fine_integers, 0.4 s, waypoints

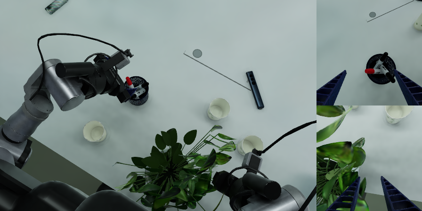R 268 -194 183, 13 20 -97, 5 -98 -20, 45. L 405 237 168, 58 -25 -77, -43 -90 -3, 103. Camera 199 -11 1032, 20 12 -97, 52 -86 0
26765,-19430,18321,-29308,-478,-2026,4468,40496,23741,16784,27751,-6484,9983,10340

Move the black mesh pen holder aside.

22541,-18982,16831,-29149,-178,912,4428,37087,23744,14733,28186,-7437,7590,10340
